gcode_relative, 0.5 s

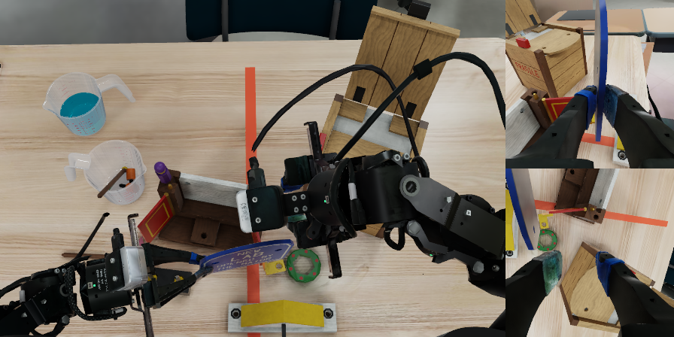R 237 -44 264, 29 36 -89, 92 15 36, 28. L 180 58 194, 23 -97 -10, -97 -22 -8, 5. Camera 1 2 865, 43 0 -90, 0 -100 0

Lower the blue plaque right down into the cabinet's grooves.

T1 G91 G1 X1.4 Y14.3 Z18.7 A0.9 B3.4 C1.1 S28.5
T2 G91 G1 X43.2 Y-10.7 Z5.7 A-0.1 B-7.7 C-2.8 S0.0
